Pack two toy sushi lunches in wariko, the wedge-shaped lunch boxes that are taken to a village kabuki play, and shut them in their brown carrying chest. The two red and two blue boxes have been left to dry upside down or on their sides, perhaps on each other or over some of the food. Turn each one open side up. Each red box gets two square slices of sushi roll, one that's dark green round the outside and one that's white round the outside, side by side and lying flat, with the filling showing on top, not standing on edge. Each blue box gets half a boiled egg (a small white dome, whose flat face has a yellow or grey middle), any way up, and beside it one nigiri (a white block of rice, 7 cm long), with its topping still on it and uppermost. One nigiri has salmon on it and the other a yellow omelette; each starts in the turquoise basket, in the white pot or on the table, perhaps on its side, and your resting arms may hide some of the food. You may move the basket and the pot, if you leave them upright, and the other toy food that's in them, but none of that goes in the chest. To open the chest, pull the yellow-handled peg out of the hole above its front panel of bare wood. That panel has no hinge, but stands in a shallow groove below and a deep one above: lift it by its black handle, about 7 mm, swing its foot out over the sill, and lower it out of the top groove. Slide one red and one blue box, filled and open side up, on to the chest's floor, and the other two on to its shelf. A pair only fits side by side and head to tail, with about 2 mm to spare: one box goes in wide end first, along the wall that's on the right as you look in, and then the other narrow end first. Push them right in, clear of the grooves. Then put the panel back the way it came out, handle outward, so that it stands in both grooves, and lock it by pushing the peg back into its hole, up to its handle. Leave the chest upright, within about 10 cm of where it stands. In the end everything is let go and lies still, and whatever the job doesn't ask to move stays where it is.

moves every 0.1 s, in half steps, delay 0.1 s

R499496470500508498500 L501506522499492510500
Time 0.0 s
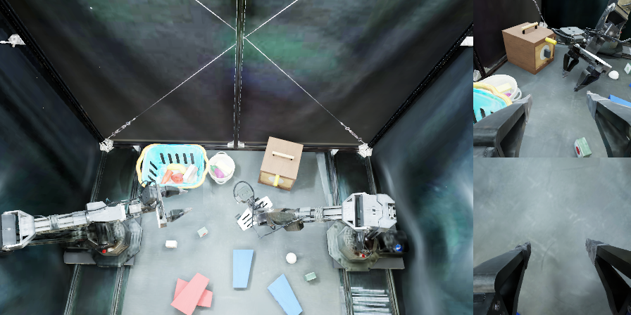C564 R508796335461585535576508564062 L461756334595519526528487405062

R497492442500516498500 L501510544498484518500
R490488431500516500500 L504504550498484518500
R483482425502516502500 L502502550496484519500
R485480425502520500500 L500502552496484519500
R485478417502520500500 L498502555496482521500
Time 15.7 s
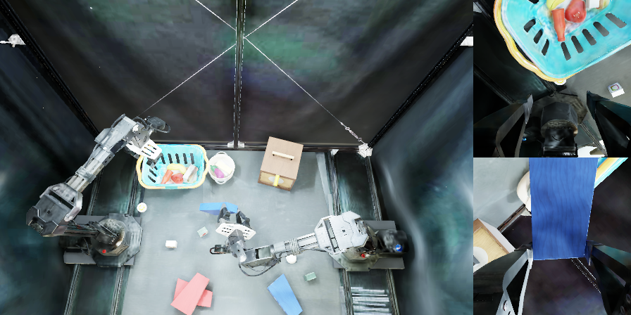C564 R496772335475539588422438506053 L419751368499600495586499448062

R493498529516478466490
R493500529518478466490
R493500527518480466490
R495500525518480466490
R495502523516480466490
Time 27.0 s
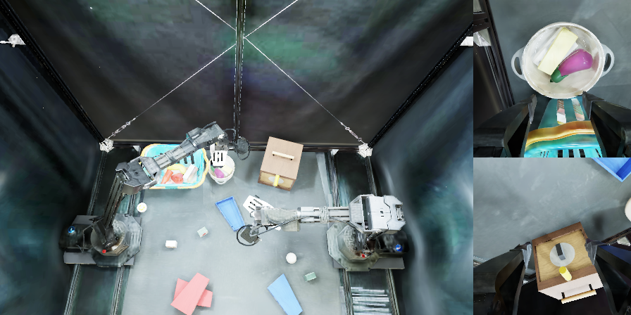C564 R530778333507593536421484559061 L483786386498600498500498400053

R542476519495542509500 L504498498
R545476521495544509500 L504496498
R544476519495544509500 L504496498
R544478519493544507500 L504496496
R544478519493544507500 L504496496
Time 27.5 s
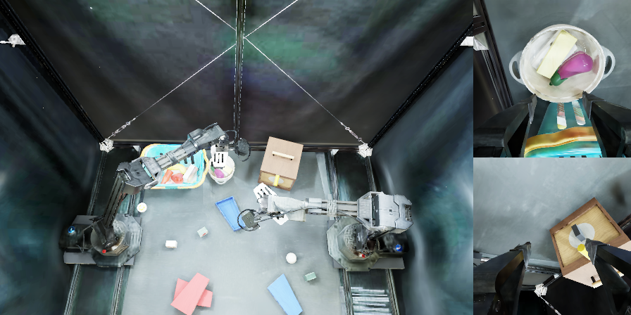C564 R537773337512595530445481581061 L483787386498600498499498400053

R544478519495546509500 L504494496
R542476519495544509500 L502496496
R542478517495544509500 L502496496
R542480519495544509500 L504494496
R542480519495544509500 L504494496
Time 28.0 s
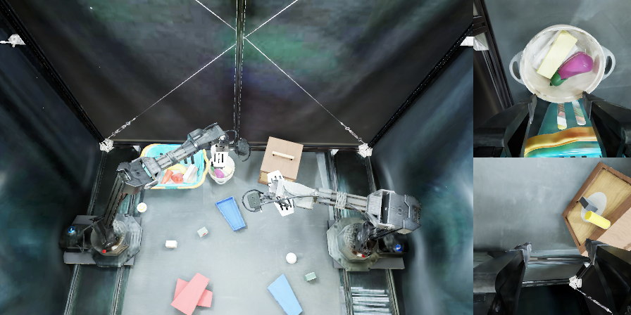C564 R545767342514597521476482596061 L483787386498600498499498400053

R542480517493544507500 L502496496
R542480517493544507500 L502496496
R540478518493544509500 L504494496
R538476518495544509500 L504494496
R537476520495546509500 L502496496
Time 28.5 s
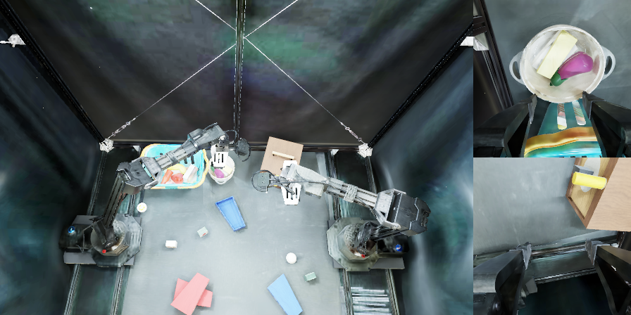C564 R554763346514598512510486599061 L483787386498600498499498400053

R537474520495544509500 L502496496
R535474520495544511500 L502496496
R535474520495544511500 L504494496
R535474520495544511500 L504494496
R533474520495544511500 L502496498
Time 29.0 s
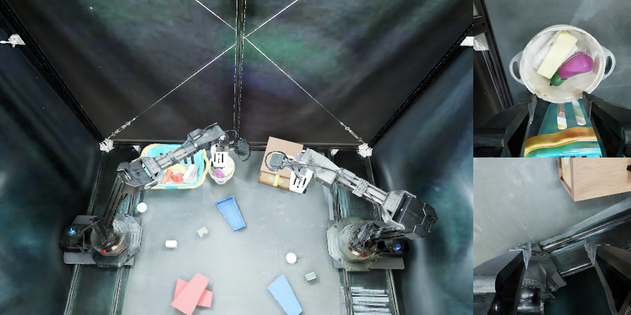C564 R562758351511599504543492590061 L483787386498600498499498400053

R519482512497530506500 L502496498
R517482512499526506500 L502496498
R515484510499524506500 L502496498
R519484512499526506500 L502496498
R513488511499520506500 L502496498
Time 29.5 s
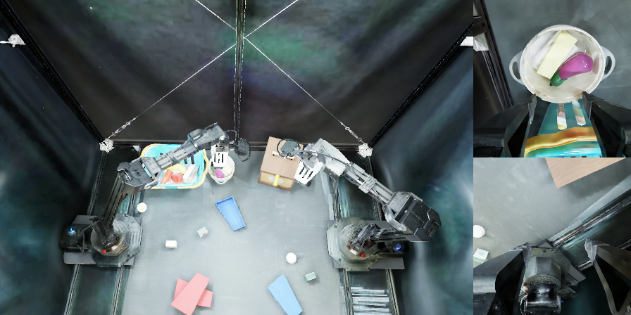C564 R567754354507600499563496577061 L483787386498600498499498400053

R509488507498516504500 L502496498
R507488505498514504500 L500496498
R509488507498516504500 L500496498
R511490509498516504500
R509490509498516504500 L500496500
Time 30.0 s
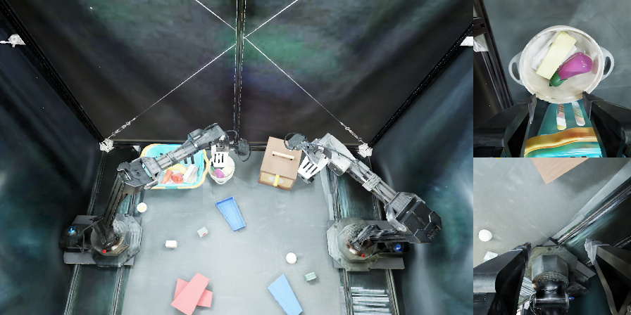C564 R570752355504600497572499569061 L484787386499600497498497400053

R507492507500512504500
R502492504500506504500 L500496500
R498494502 L500496500
R496498502 L500496500
L500496500
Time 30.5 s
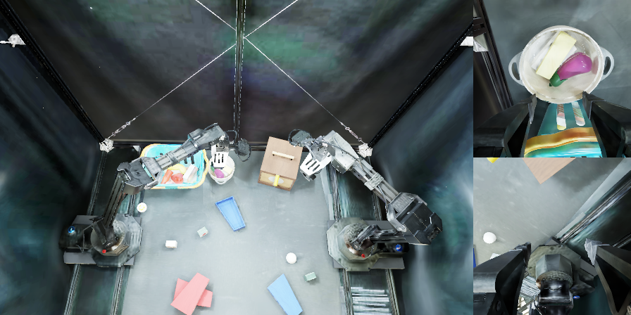C564 R572751356503600496576500565061 L484787386499600497498497400053

L500496500
L500496500
L500496500
L500496500
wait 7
L506504497502512498500
L512506497504526496500
L517510494505536491480
L519510492505538491480
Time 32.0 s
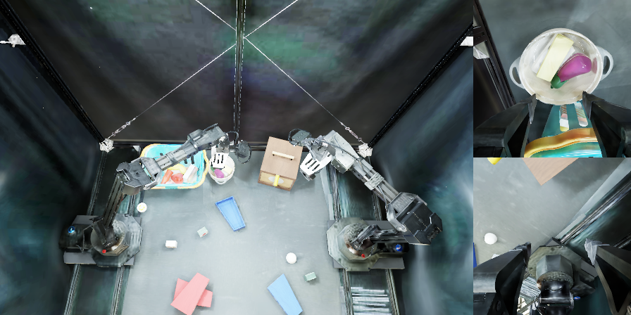C564 R571751357502600497576501565061 L485787385500600499488499401049

L521512494505538491489
L521510494505538491500
L514508496504524496500
L512506497502520496500
L512510497504524496500
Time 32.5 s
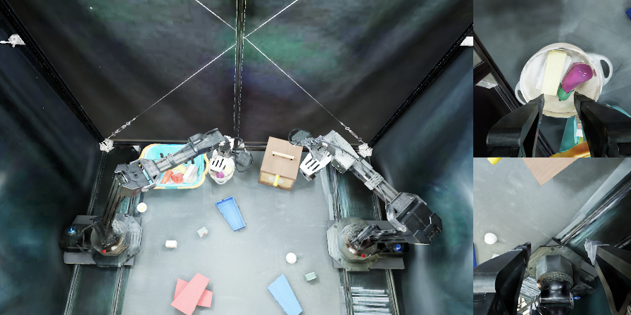C564 R571751357502600497576501565061 L489789384506600501463503407033

L512510497503524494500
L513508494503526494500
L515508494503528494500
L511508495502522496500
L507506495500512498500
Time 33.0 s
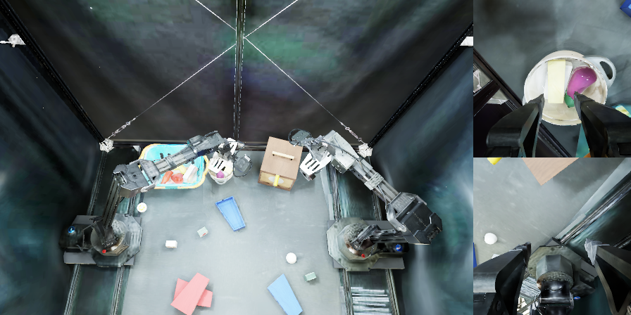C564 R571751357502600497576501565061 L491790383511599502446508416033

L502506500
L500504500
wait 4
L500504500
L500504500
L498504500
L498504500
hold
hold
L504520502
L510536501502498498500
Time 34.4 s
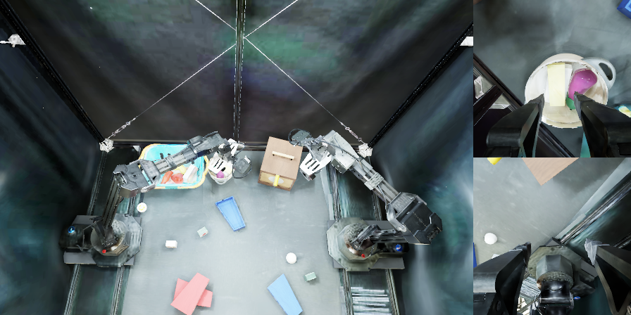C564 R571751357502600497576501565061 L492790383512599502443508418033

L510546501
L508550499
L504550498
L502548496
L502546496
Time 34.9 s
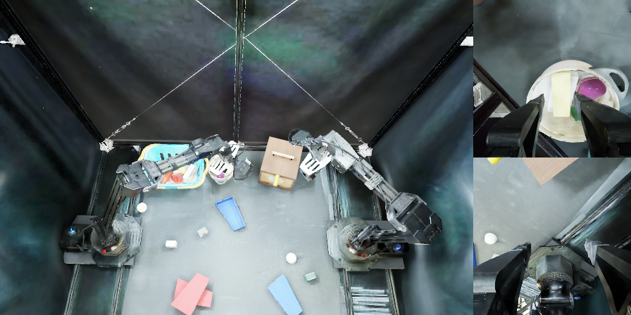C564 R571751357502600497576501565061 L494796383514599503443511418033

L500542496496500504500
L500538496497500506500
L497536494497500506500
L500532496
L502522498
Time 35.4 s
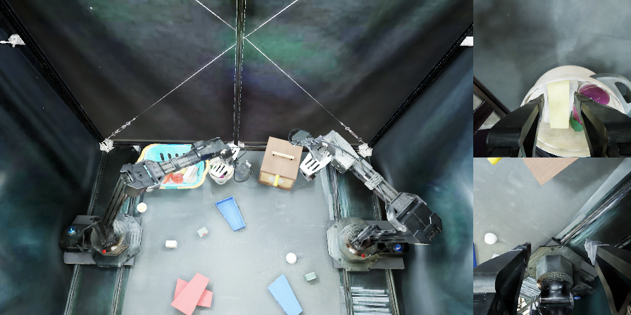C564 R571751357502600497576501565061 L494801383512599502443509418033

L502518498
L502508500
L502502500500500500500
hold
hold
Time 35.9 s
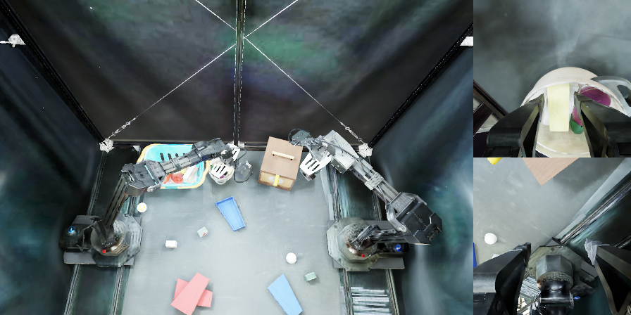C564 R571751357502600497576501565061 L494802383512599502443508418033

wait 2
L502502500
L502504500
L502504500
L502504498
L502504498500500500495
L500504498500500500495
L500504498500500500492
L498504498500500500492
L498504498500500502492
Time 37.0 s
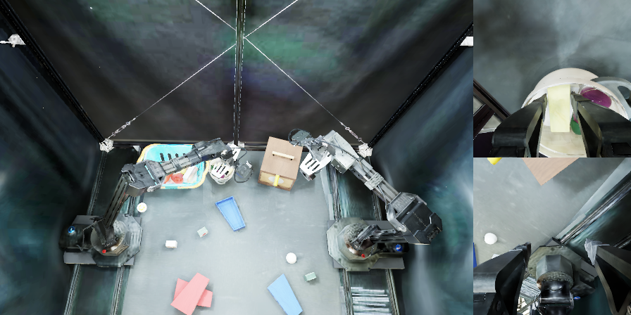C564 R571751357502600497576501565061 L494802383513599503443509418026

L498504498500498502492
L498504498498500502495
L498504498498500500495
L498494498500500500506
L496486498
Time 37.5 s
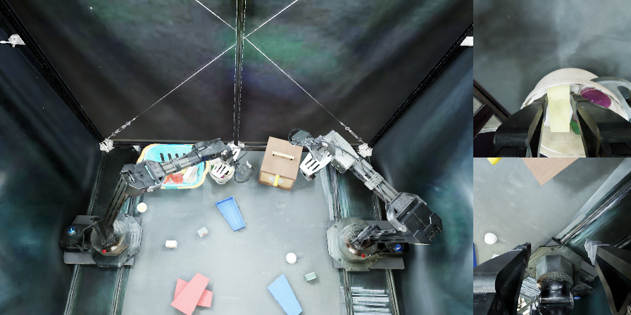C564 R571751357502600497576501565061 L494803383513599503443509418025

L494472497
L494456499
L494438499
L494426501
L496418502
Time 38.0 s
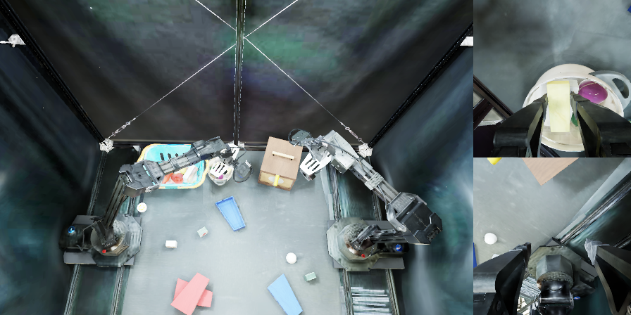C564 R571751357502600497576501565061 L493798382511599501443507418025

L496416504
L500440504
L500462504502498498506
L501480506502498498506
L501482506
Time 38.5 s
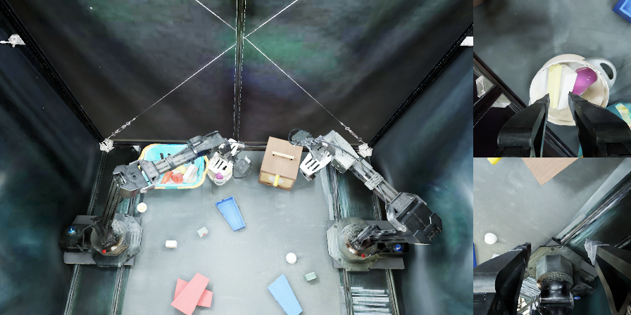C564 R571751357502600497576501565061 L492788382511599501442507419020

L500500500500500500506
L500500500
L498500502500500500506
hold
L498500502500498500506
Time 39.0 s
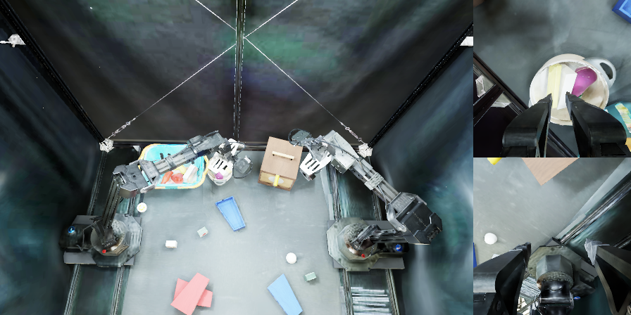C564 R571751357502600497576501565061 L492788382511599501443507419014

hold
L498500500500500500506
hold
L500500502500500500506
L498500500
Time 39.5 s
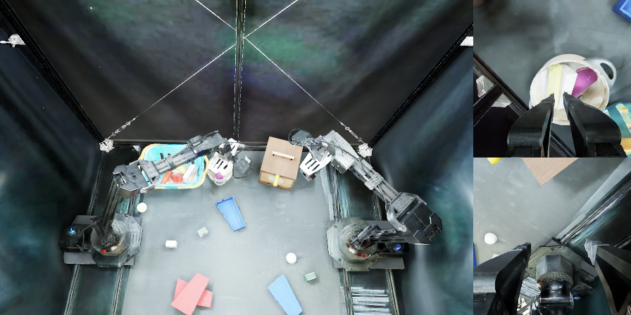C564 R571751357502600497576501565061 L492788382511599502443508419008

L498498500500500500506
hold
L498500500500498500506
hold
L498500500500500500506
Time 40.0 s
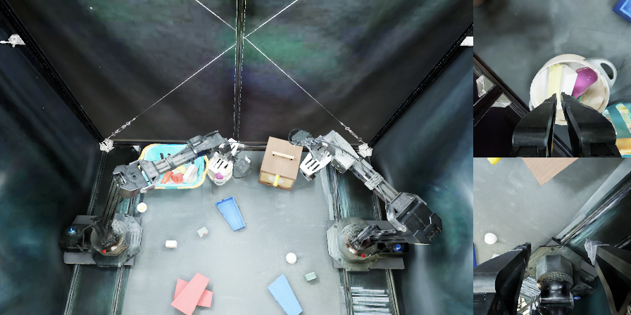C564 R571751357502600497576501565061 L492788382511599502443508419003

hold
L498500500500500500506
hold
hold
L498500496498486498514
L499502492498472498506
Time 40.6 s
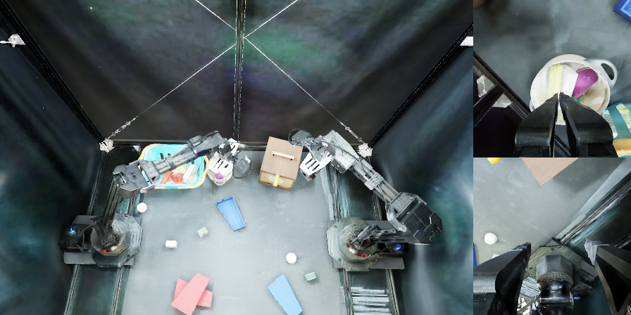C564 R571751357502600497576501565061 L492789382511599502443508418002

L499500490498462496500
L503496488497460494500
L503492488499460492505
L501492488499460492506
L501494488499460494506
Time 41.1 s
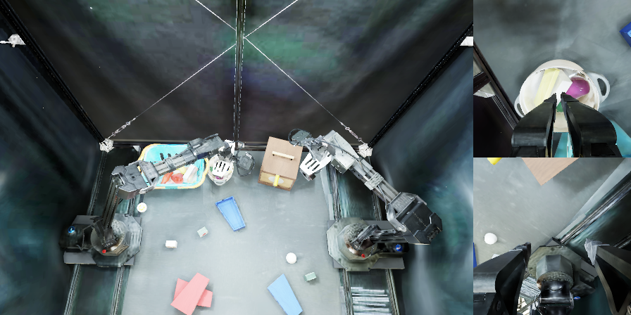C564 R571751357502600497576501565061 L492790380513599503470506405005

L501496488497460494500
L501496488497460494515
L501496488499460494514
L501494490499460494508
L501494490499460494500
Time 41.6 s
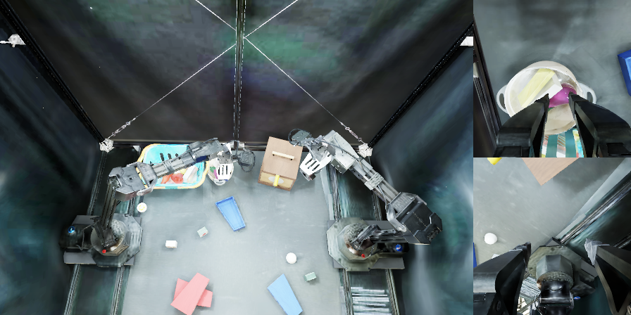C564 R571751357502600497576501565061 L492791377515599505503504400022

L503494490499460494500
L503494490499460494500
L501496490499460494500
L501494490499460494500
L501494490499460494500
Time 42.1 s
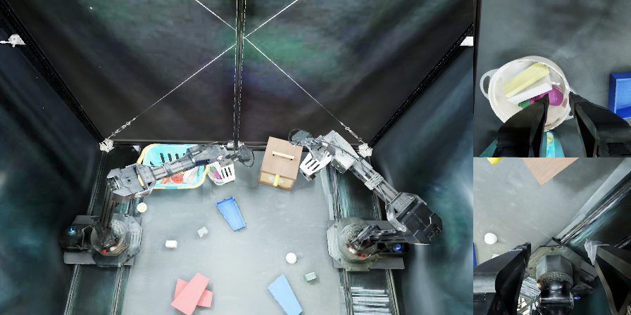C564 R571751357502600497576501565061 L492792374516598508535502406022

L501494490499460494500
L499496492499462494500
L499496492501462494500
L500494496502478496500
L500492500502492498500
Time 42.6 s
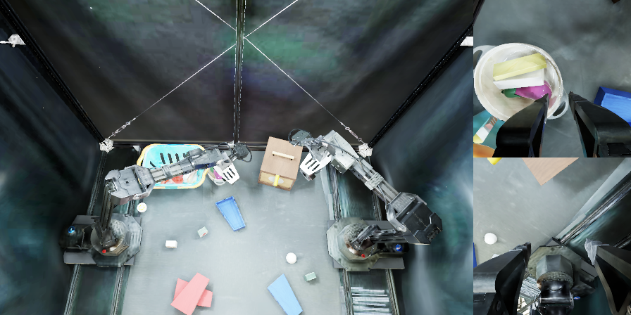C564 R571751357502600497576501565061 L492792372516598511562499421022

L500492502
L500492502
L500492502
L498492504
L500492502
L498492504
L500492502
L498492504
L500492502
L500492502
L500492502
L505500506504490498500
L511508509506480497500
L511516509506482497500
L509530509504490500500
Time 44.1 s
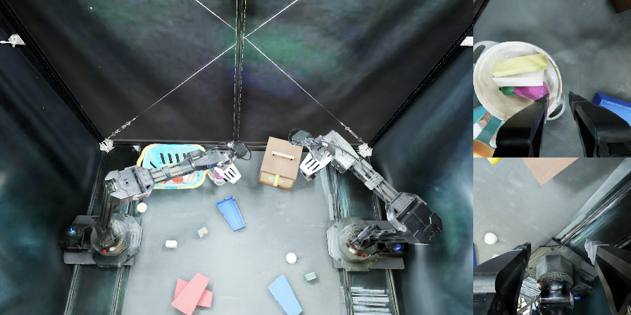C564 R571751357502600497576501565061 L493792373517597514569498427022

L509538509
L505542507
L501534506
L498520504
L496516502500500504495
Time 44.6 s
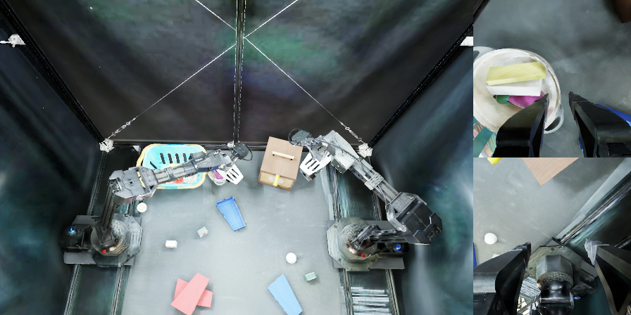C564 R571751357502600497576501565061 L495796374518597516571499429022

L496514502500500502495
L496514502500500504490
L496514502500500502491
L496514502500500502493
L496514500500500504495
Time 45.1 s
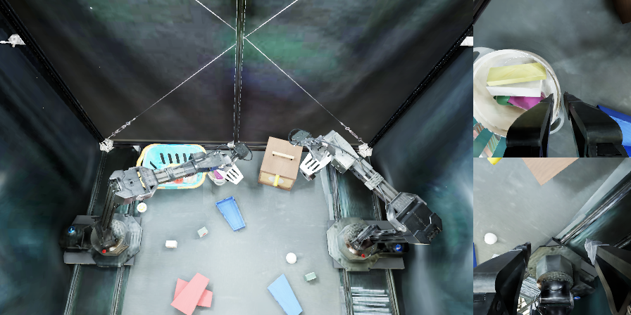C564 R571751357502600497576501565061 L495797374518597517571499429009

L496512500498498504495
L496512500
L496512502
L496512502
L498512502500500502505
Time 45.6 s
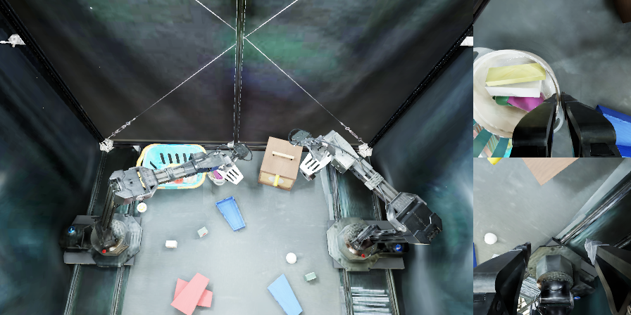C564 R571751357502600497576501565061 L495797374518597517571499430003

L510512503
L522512501
L532512498
L538510498
L538510496
L536510498
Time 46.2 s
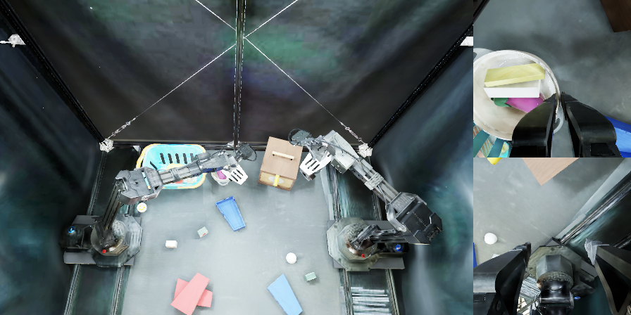C564 R571751357502600497576501565061 L500797373517597517571499430004

L538510498
L538510498
L538510498
L536510498
L526508497
